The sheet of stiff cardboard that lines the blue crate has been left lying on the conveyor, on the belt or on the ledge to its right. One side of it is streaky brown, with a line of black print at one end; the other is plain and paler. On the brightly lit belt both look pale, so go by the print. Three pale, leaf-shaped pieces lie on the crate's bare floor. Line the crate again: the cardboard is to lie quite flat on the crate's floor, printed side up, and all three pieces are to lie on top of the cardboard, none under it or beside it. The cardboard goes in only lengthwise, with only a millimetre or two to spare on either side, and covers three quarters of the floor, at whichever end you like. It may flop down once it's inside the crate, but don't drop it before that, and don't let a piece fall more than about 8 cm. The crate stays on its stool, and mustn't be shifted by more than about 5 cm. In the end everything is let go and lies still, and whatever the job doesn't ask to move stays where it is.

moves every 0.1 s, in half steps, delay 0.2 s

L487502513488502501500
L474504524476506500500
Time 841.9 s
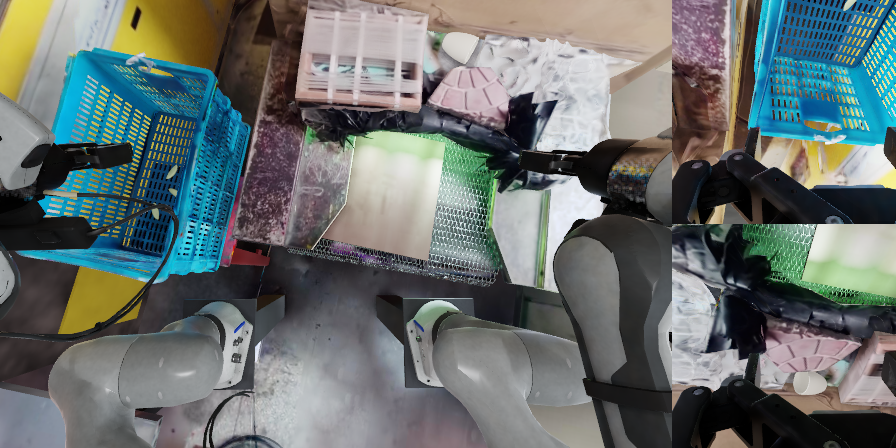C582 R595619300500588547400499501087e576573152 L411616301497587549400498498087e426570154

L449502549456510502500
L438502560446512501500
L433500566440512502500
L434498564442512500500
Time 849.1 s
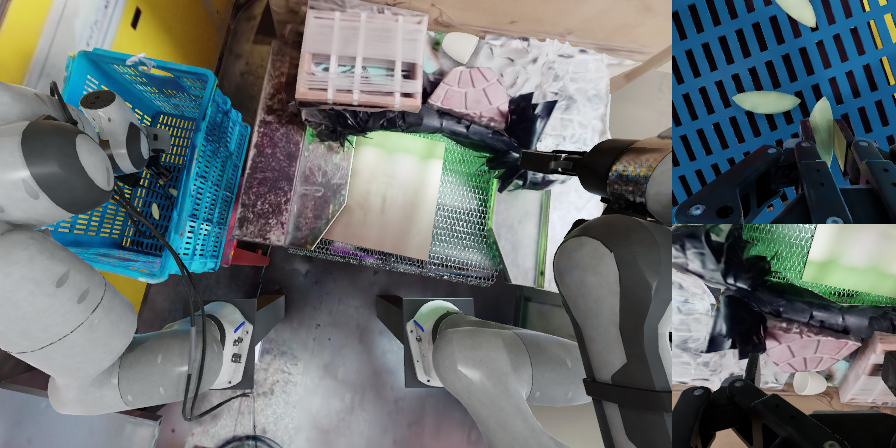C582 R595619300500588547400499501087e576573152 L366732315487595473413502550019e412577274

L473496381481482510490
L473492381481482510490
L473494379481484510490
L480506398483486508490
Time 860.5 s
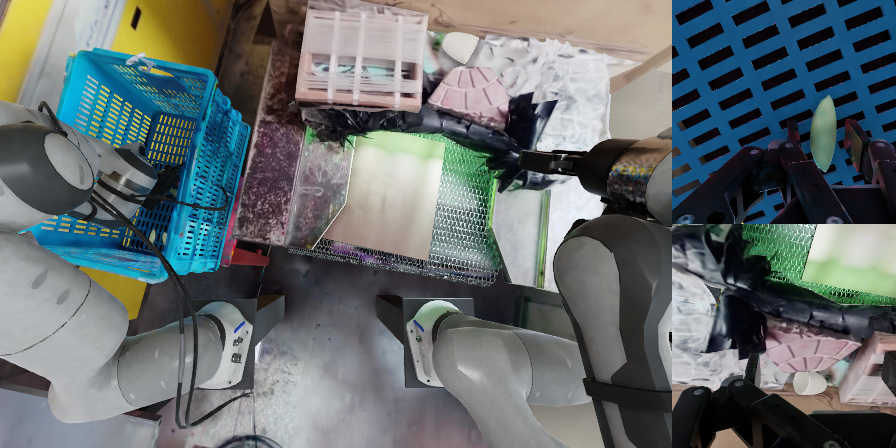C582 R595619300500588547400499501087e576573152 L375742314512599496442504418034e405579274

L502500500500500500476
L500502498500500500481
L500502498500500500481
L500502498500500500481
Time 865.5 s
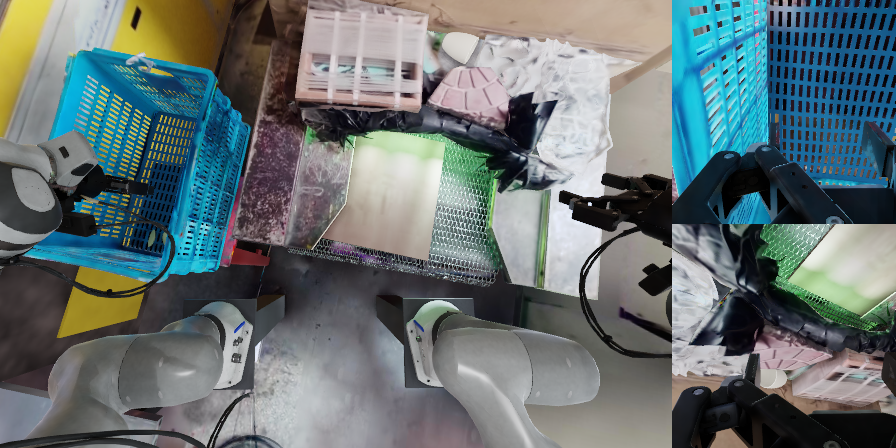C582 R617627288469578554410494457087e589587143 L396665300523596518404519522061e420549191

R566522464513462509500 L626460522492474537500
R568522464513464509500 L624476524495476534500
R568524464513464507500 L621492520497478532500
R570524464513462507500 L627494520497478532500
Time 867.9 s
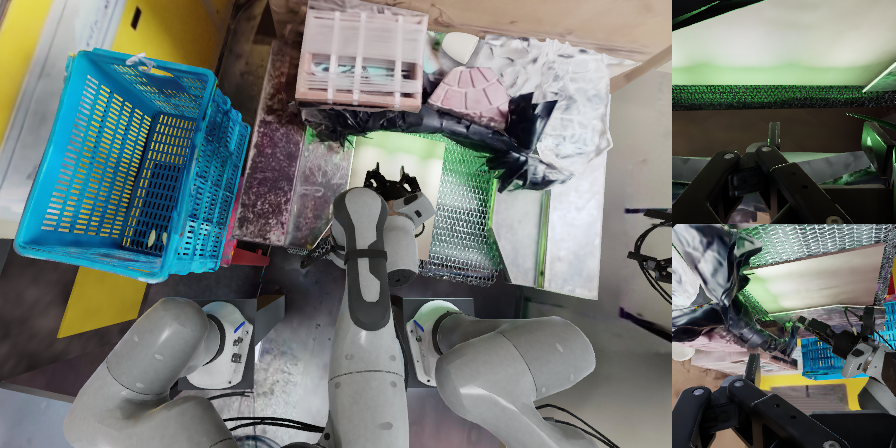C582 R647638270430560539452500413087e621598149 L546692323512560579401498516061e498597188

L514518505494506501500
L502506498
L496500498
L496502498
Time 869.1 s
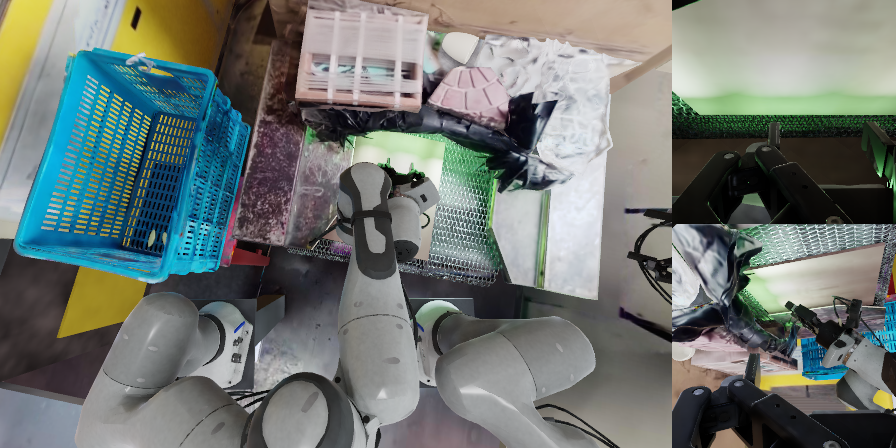C582 R647638271430560539452500413087e621598149 L551698326516564575402499521061e501598201

hold
L500512518502500498500
L499522534506498499500
L500540562510498497500
L503548577512498497500
L506540581508500497500
L511526575
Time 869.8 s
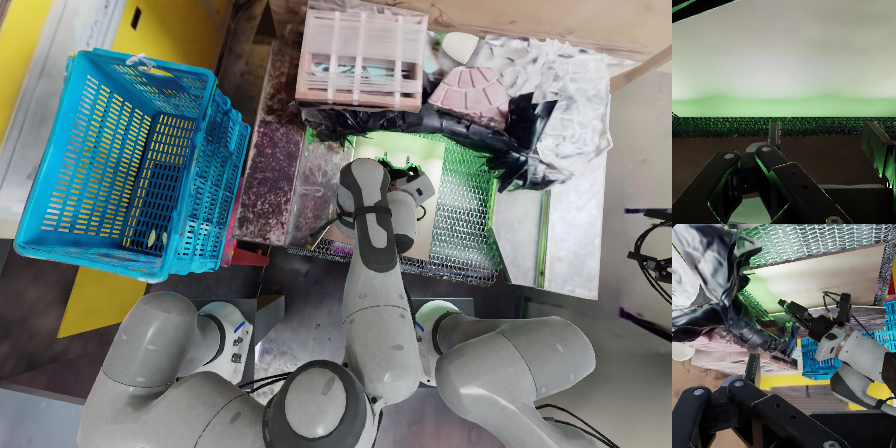C582 R647638271430560539452500413087e621598149 L550704337515559579402499519061e505606206

L516508568
L516506562
L514508546
L513506535
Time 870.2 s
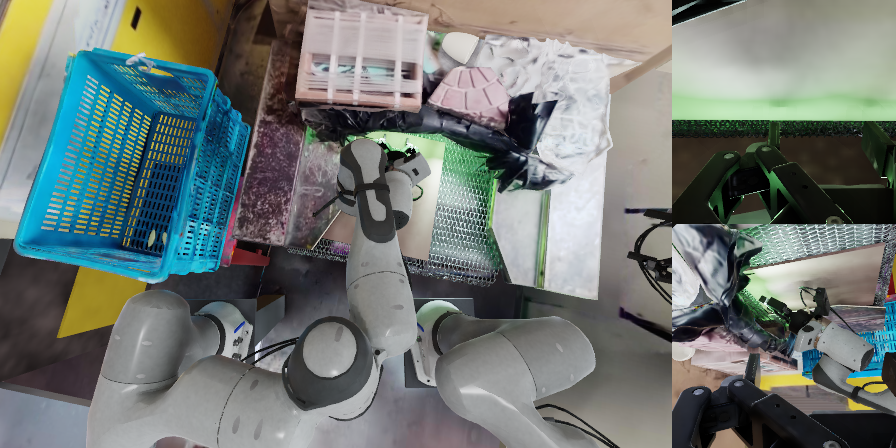C582 R647638271430560539452500413087e621598149 L552708352516558580402500520061e507615217

L509506527
L508508525
L506510521
L504512518
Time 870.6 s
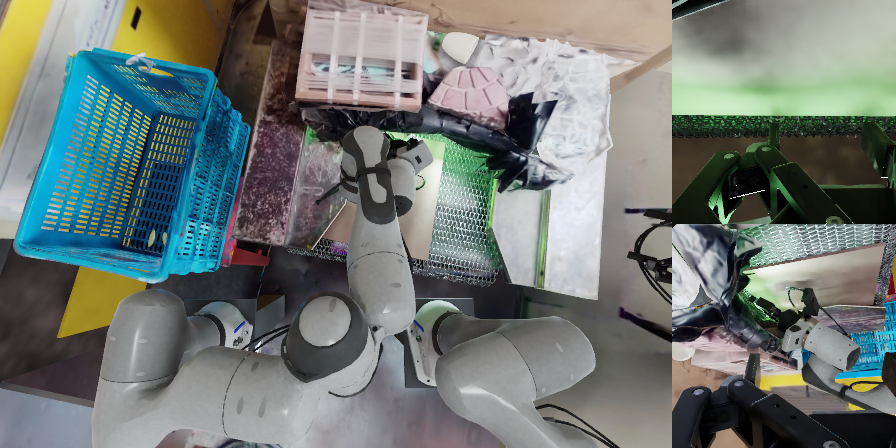C582 R647638271430560539452500413087e621598149 L554708357516558580402500520061e506617223

L505512513
L503512510
L503508506
L502506504
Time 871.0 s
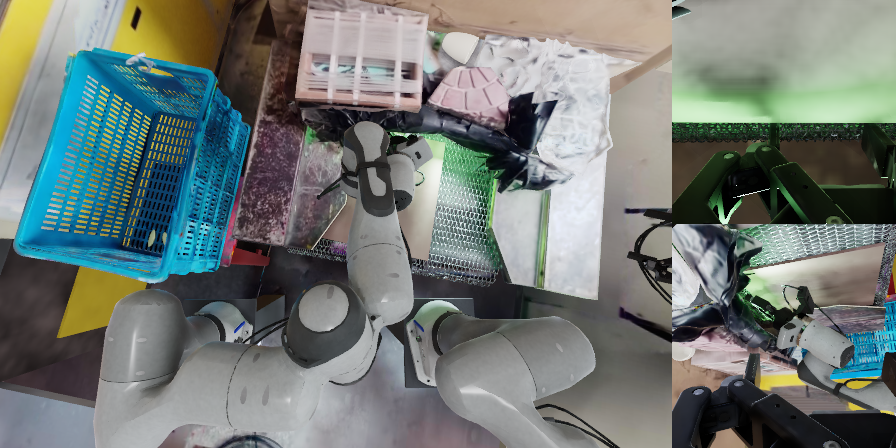C582 R647638271430560539452500413087e621598149 L554711360516558580402499520061e506618226

L502504502
hold
hold
hold
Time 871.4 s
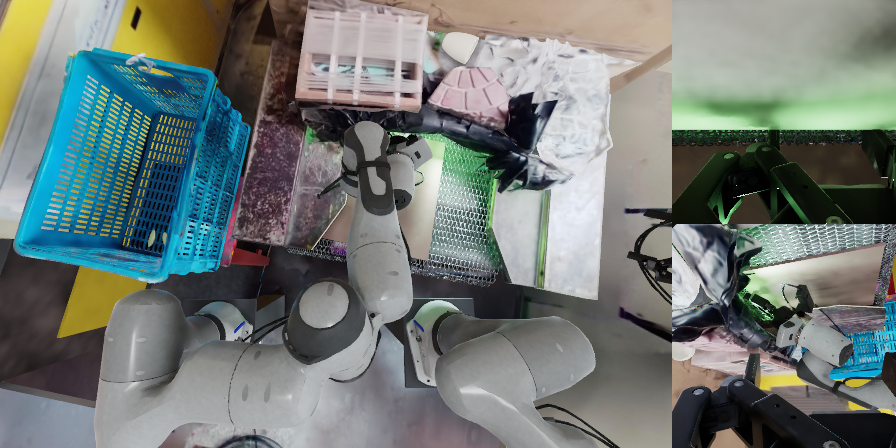C582 R647638271430560539452500413087e621598149 L554711360516558580402499520061e506619227

hold
hold
hold
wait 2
L499500492
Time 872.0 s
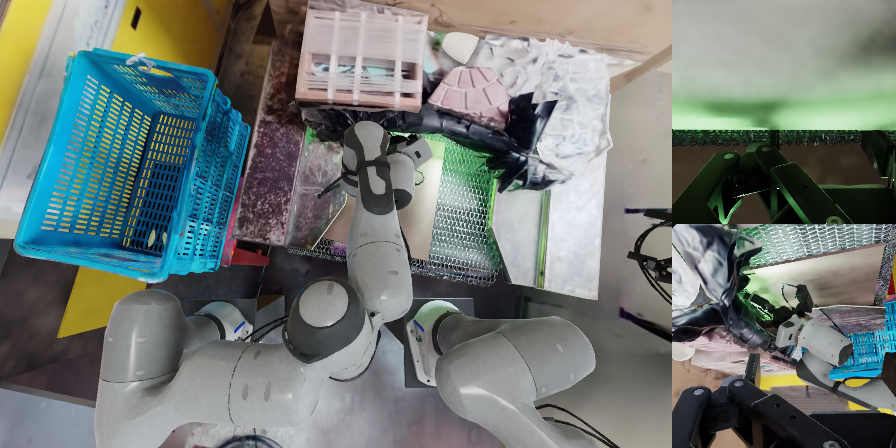C582 R647638271430560539452500413087e621598149 L554711361516558580402500520061e506619227

L498502484
L493502467
L490502453
L485504444
L486506440
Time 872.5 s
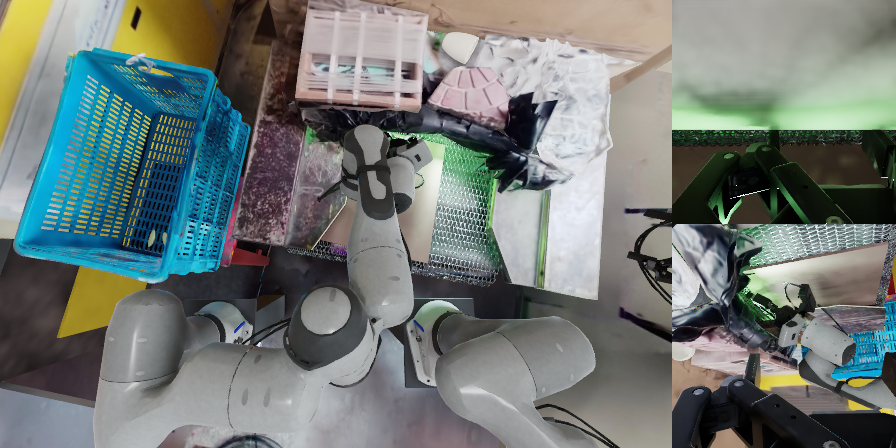C582 R647638271430560539452500413087e621598149 L554711355516558580402499520062e507619222

L485508444
L500500500
L500500500
L503502508
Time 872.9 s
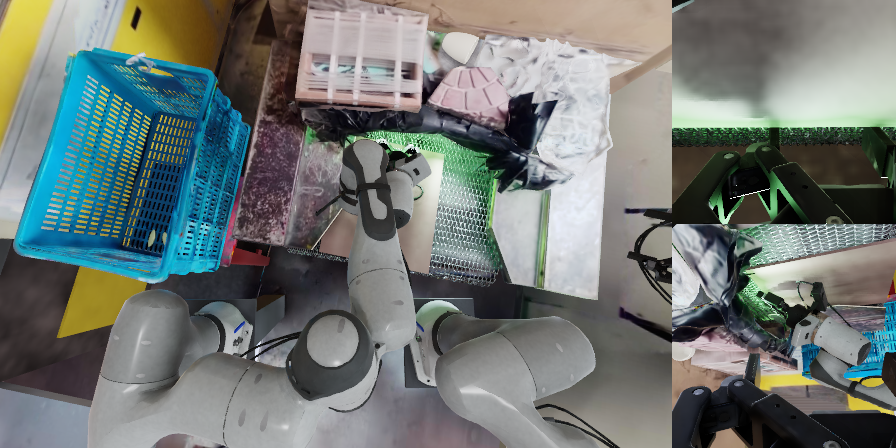C582 R647638271430560539452500413087e621598149 L552711349516558580402499520062e507618216

hold
L501500492
hold
L498496502
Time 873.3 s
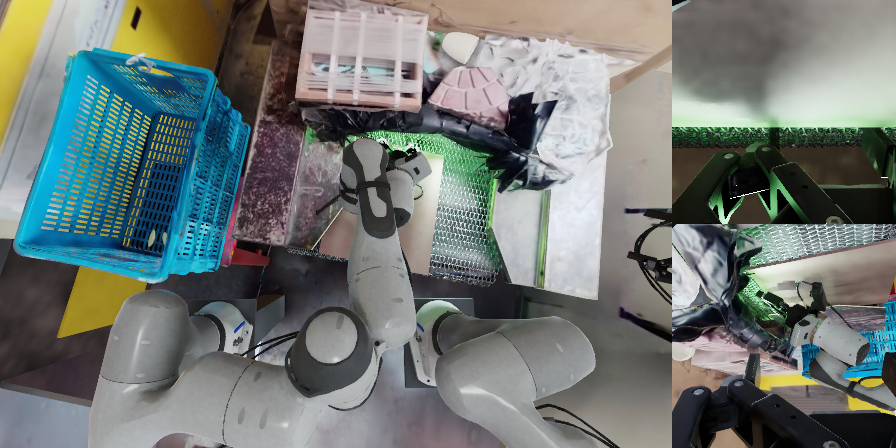C582 R647638271430560539452500413087e621598149 L553711349516558580402500520062e507617217

hold
hold
hold
hold
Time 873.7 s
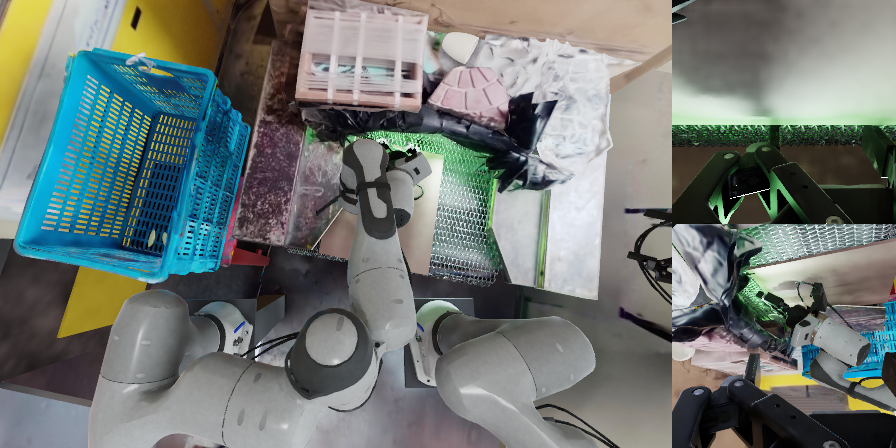C582 R647638271430560539451500413087e621598149 L553711349516558580402500520062e507617216

L499502494502500500500
L497502488
L496502482
L496500480
L494502481
L494504481
L495504485
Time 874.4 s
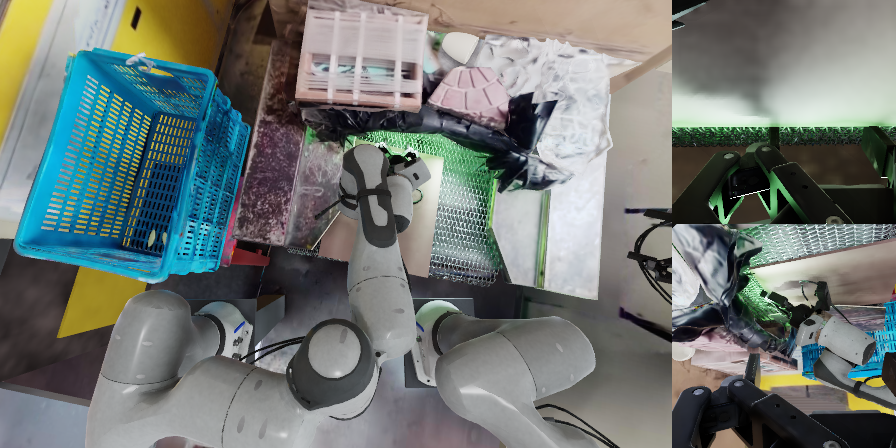C582 R647638271430560539452500413087e621598149 L552710346516557580402499520062e507618212

L495506485
L496506484
L497506486
L497508488
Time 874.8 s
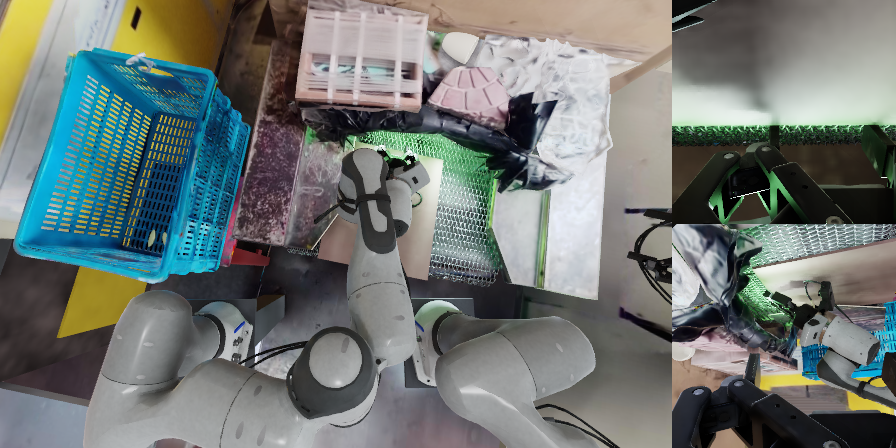C582 R647638271430560539452500413087e621598149 L551710344516557581402499520062e507618210

L497508490
L497508492
L497508492
L499508494
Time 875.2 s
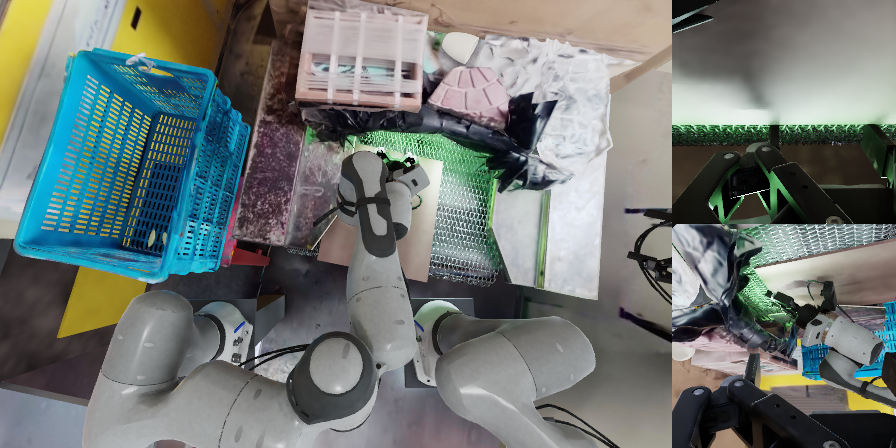C582 R647638271430560539452500413087e621598149 L551710343516557581402499520062e507617209

L498508496
L498508496
L498508496
L498508496
L498508496
L498498496
L498488496
L486458458498500504500
L473430425495500508500
L458418392491498509500
